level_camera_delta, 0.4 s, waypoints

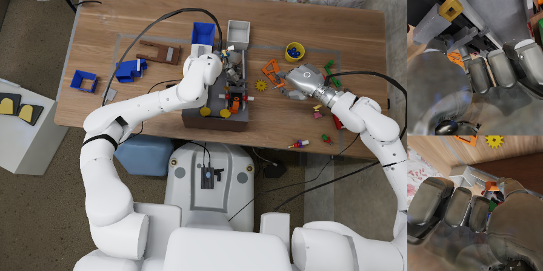R 274 844 353, -18 96 24, 28 28 -92, 9, tips -55 -152 232, -55 -170 234, -29 -143 139, -8 -144 134, 11 -149 126. L 128 867 382, 19 92 -34, 3 34 94, 12, tips -60 156 217, -60 178 219, -33 153 124, -12 156 120, 8 161 112. Camera 1037, 0 98 20, 100 0 0

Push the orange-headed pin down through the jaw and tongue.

R430448488516453470491 L502501497499501500488t500500500i500500500
